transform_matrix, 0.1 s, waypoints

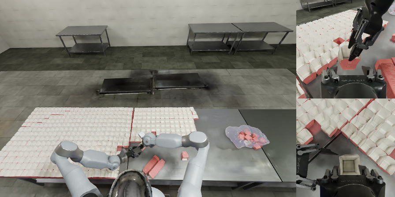R 471 30 147, 25 24 -94, 70 -71 0, 51. L 444 59 125, 58 -58 -58, -71 -71 1, 68. Camera -47 -65 1322, 70 3 -72, 2 -100 -2
right matrix: 0.665 0.705 0.248 0.471 0.661 -0.709 0.244 0.030 0.348 0.002 -0.938 0.147; gripper: 0.051
left matrix: 0.412 -0.705 0.576 0.444 -0.404 -0.709 -0.578 0.059 0.816 0.006 -0.577 0.125; gripper: 0.068

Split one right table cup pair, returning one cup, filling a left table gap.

right matrix: 0.664 0.705 0.248 0.471 0.662 -0.709 0.243 0.029 0.348 0.003 -0.938 0.147; gripper: 0.049
left matrix: 0.408 -0.705 0.580 0.457 -0.403 -0.710 -0.578 0.049 0.819 0.002 -0.573 0.125
